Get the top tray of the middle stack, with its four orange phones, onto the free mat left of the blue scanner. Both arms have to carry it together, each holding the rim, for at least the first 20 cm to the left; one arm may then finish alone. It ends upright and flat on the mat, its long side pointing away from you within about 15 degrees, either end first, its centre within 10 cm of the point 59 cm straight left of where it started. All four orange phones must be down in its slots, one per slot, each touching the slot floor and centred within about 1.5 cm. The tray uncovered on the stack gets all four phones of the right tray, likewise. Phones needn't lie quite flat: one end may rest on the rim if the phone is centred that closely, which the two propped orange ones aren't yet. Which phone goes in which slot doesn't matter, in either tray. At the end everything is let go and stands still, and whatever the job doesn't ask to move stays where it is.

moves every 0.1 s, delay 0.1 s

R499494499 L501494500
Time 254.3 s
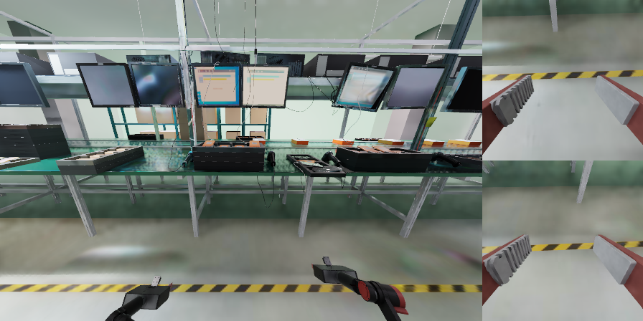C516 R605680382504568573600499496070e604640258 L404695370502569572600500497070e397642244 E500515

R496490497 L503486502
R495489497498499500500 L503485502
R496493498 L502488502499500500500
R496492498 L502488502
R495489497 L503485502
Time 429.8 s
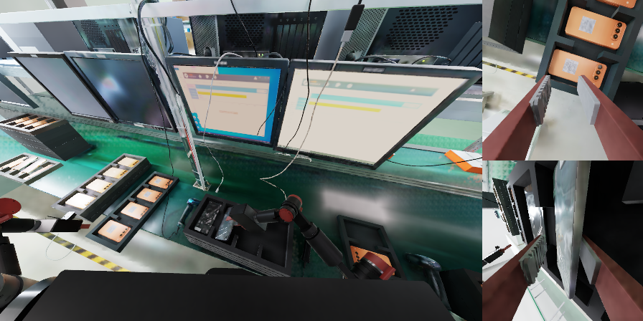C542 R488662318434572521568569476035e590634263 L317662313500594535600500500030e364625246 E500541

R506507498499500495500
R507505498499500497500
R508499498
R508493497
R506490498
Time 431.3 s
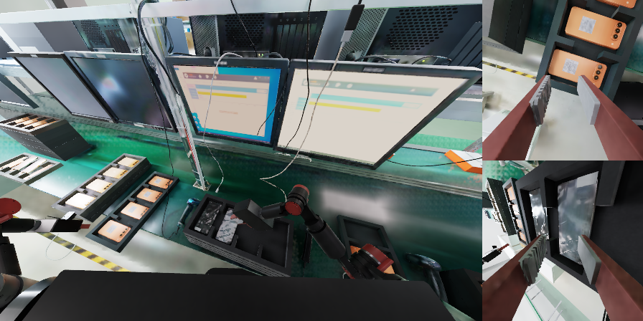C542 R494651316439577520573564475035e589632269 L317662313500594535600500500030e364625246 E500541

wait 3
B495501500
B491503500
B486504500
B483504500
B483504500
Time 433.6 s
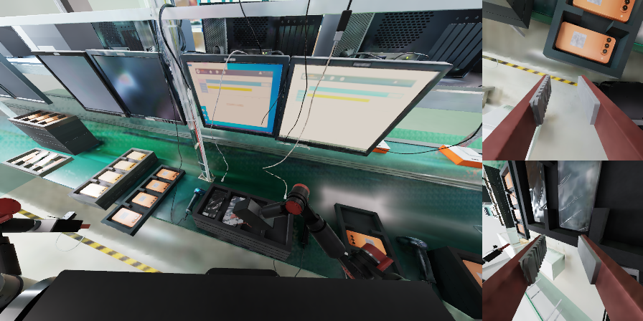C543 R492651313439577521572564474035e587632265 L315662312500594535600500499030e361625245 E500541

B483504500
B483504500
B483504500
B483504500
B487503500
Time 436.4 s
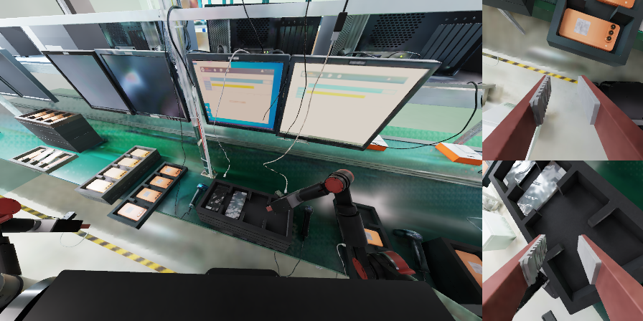C543 R536642325454586521579528555035e597626267 L316657312500594535600500499030e362621245 E500541

R527497500505487494500e506499501
R524497500505489495500e506499500
R522498500504490496500e506499500
R519498499503491497500e505499500
R515498499503493498500e504500500
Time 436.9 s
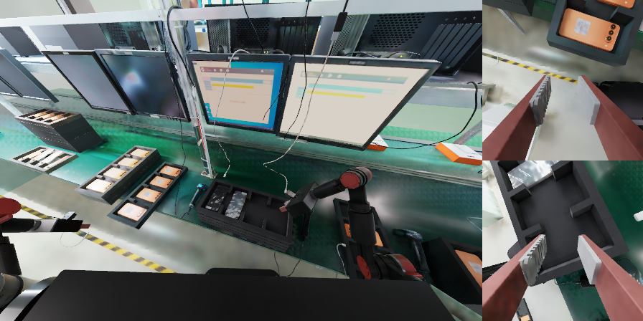C543 R549640325459589520566515574035e600625268 L316657312500594535600500499030e362621245 E500541

R510499499502495498500e503500499
R506499499501497499500e502500500
R502499500e501500500
hold
hold
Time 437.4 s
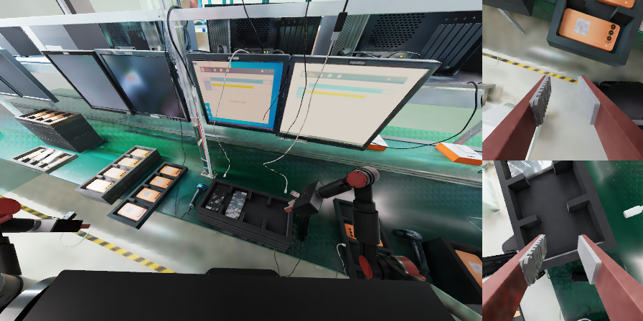C543 R553640325459589519561511578035e601625268 L316657312500594535600500499030e362621245 E500541

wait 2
R503502501e501500500
R510506504500499498500e504500499
R519511509500499496500e508499500
R529515512500498495500e513498500
R538519514499497494500e516498499
R546523514499497492500e518497499
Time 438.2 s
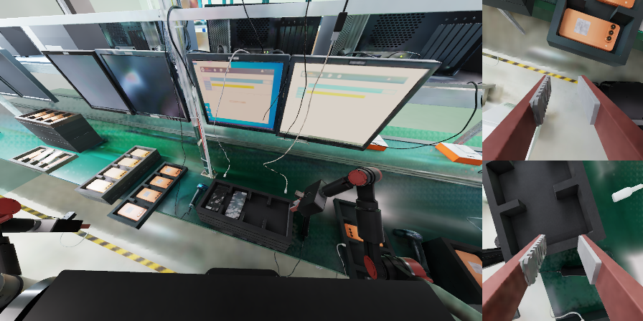C543 R563645328464592517559508580035e605624267 L316657312500594535600500499030e362621245 E500541

R554525513498496491500e521496498
R561527511497496491500e523495498
R567527508497495491500e525494496
R571526504497494492500e526493495
R574525499496494492500e525493495
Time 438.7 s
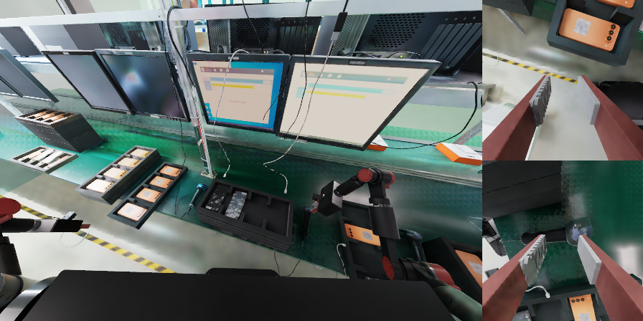C543 R596660333479597510551503586035e617622265 L316657312500594535600500499030e362621245 E500541

R574524493495494492500e525492495
R572521489494494493500e525491495
R570518484494494494500e524490495
R566515481494494495500e522491493
R559513479494494496500e519491494
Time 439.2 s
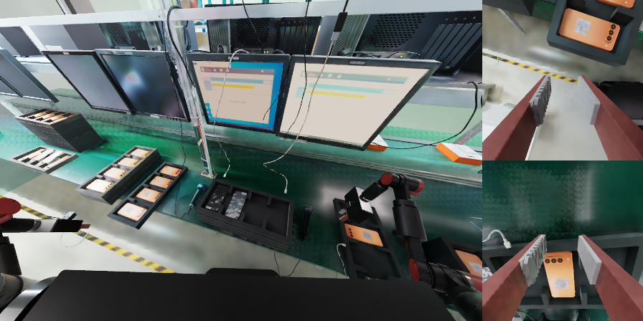C543 R634672326491600498540506592035e630617262 L316657312500594535600500499030e362621245 E500541

R552510479495495497500e517492494
R544507480496495497500e515492495
R534505483496496498500e512494496
R525503487497498499500e508495498
R514501493498499500500e505497499
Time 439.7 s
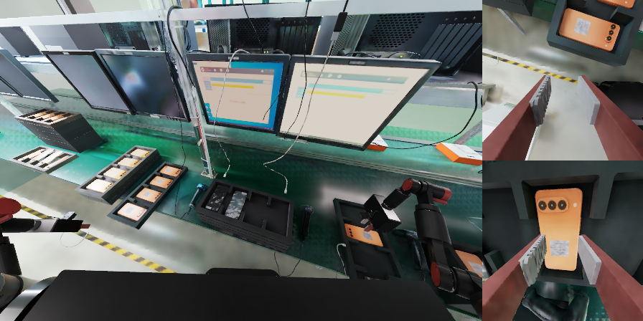C543 R658676316496599488531512594035e638614259 L316657312500594535600500499030e362621245 E500541

R505501497e502499500
hold
hold
hold
hold
R500503500500500500534
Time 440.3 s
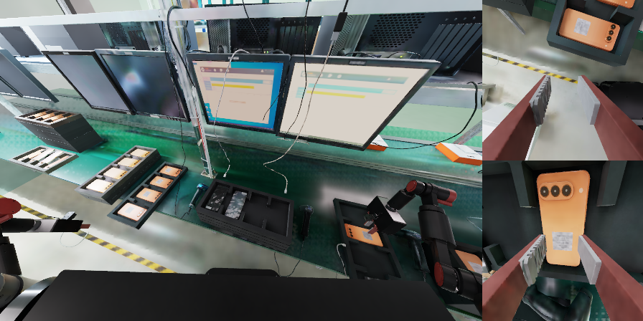C543 R661676314496599487531514594035e639613259 L316657312500594535600500499030e362621245 E500541

R500505500500500500534
R500506500500500500524
R500505500500500500512
R500505500
R500504500
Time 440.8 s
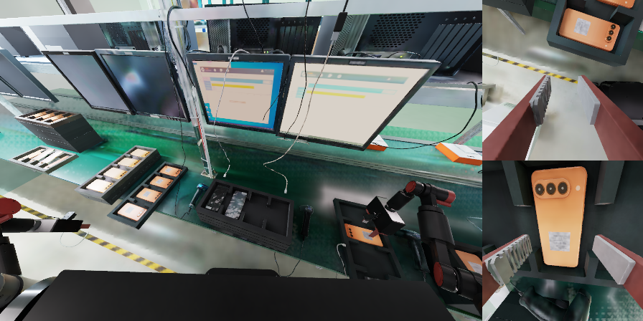C543 R661678315496599488531513594069e639613259 L316657312500594535600500499030e362621245 E500541

R500504500
R500504500
R500503500
R500503500
R500504500
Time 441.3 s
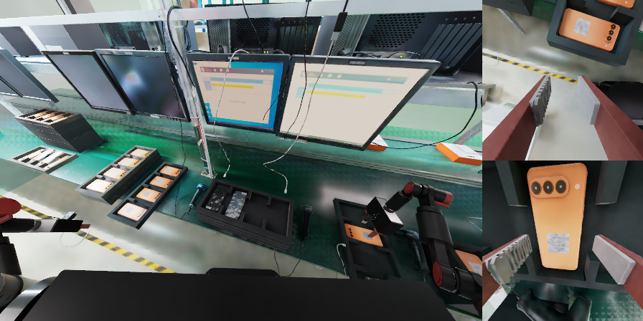C543 R661680315496599488531513594069e638613259 L316657312500594535600500499030e362621245 E500541

R499504500
R500504500
R500504500
R500503500
hold
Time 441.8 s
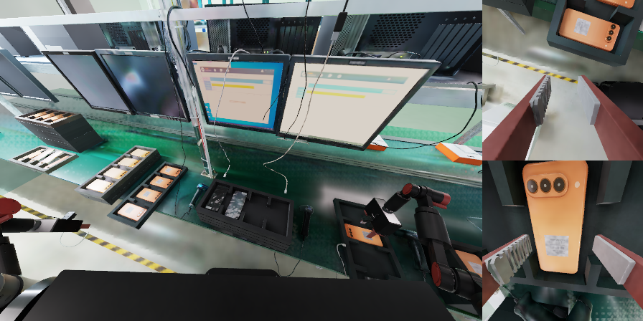C543 R661682315496599488531513594069e638613259 L316657312500594535600500499030e362621245 E500541

R500502499
R500502499
hold
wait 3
R500504500501500499500
R499507499
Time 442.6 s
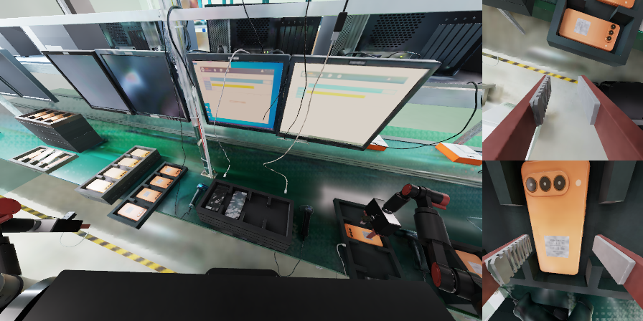C543 R661683315496599488531513594069e638614259 L316657312500594535600500499030e362621245 E500541

R499507498501500500500
R499506499
R499506499502500500500
R500505499
R500505498
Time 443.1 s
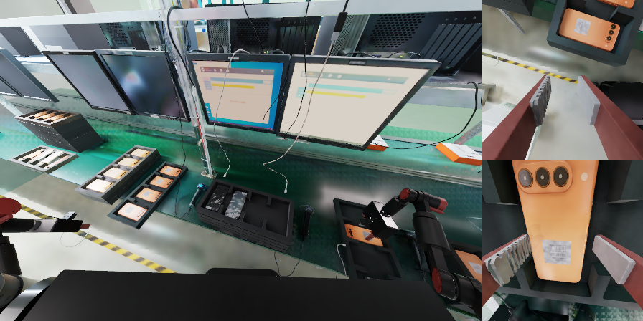C543 R661687314497599490531510595069e637616256 L316657312500594535600500499030e362621245 E500541

R499504499501500499500
R499503499
R500503500
R500503499
R499502498
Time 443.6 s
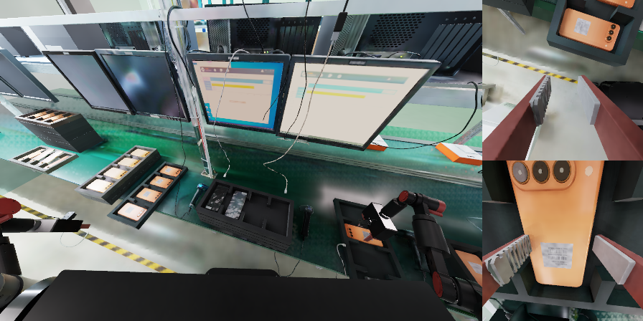C543 R661689313498600491531509595069e637617254 L316657312500594535600500499030e362621245 E500541

R499502497
R499502498
R499501497
R499500497
R499500497
